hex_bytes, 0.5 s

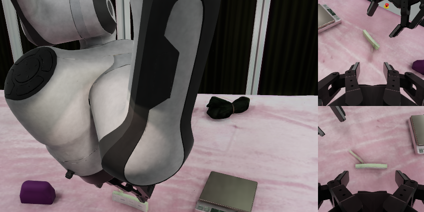R -67 424 498, 22 87 45, 90 0 -43, 85. L -98 407 631, 17 76 -63, -90 -14 -42, 45. Camera 485, 0 46 89, 100 0 0

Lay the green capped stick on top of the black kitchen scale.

82E7ED9087EF7F581C000800800800800800800796
